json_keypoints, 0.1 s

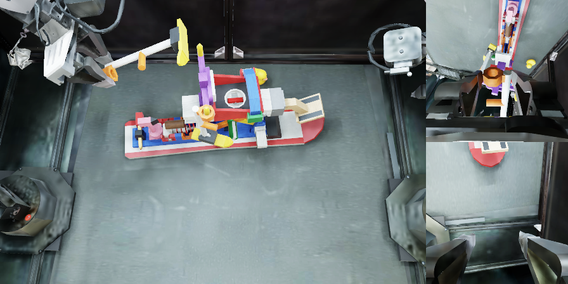R 207 -333 286, 19 9 -98, 98 -1 19, 48. L 198 210 312, -9 -57 -82, 97 15 -21, 39. Camera -127 -7 849, 35 5 -94, 3 -100 -4
{"right": {"points": [184.0, -344.2, 403.4, 173.9, -332.8, 279.7, 240.3, -333.5, 292.7]}, "left": {"points": [209.4, 278.6, 410.4, 226.8, 214.8, 305.9, 169.6, 206.2, 318.4]}}

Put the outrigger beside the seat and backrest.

{"right": {"points": [183.8, -344.2, 403.4, 173.7, -332.9, 279.7, 240.0, -333.7, 292.7]}, "left": {"points": [219.7, 273.0, 414.8, 213.9, 204.9, 315.6, 195.5, 199.5, 322.5]}}
